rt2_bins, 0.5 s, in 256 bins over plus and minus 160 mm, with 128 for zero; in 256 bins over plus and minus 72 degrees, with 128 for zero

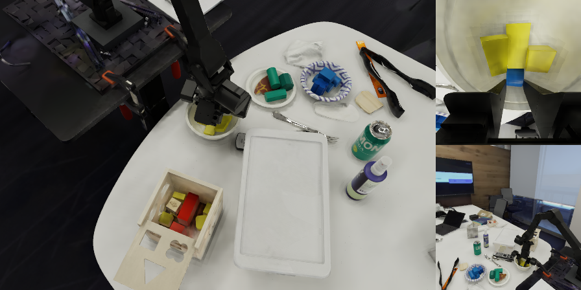R 354 66 35, -4 26 -96, -93 -36 -6, 26. Camera 724 -342 845, -32 34 -88, 74 67 0

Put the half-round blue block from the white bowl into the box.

0 128 127 145 128 128 128 194
